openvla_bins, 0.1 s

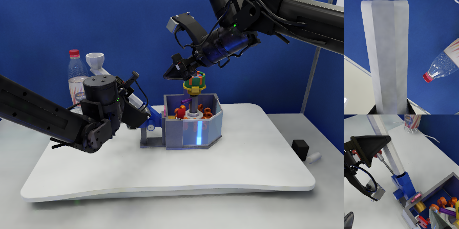R 10 -102 623, -69 30 66, 54 -40 74, 72. L -148 -75 713, -7 -48 87, -71 64 29, 24. Camera 465, 0 -88 -48

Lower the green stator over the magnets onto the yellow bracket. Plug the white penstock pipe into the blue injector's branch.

128 128 128 128 128 128 214 129 128 128 128 128 128 0
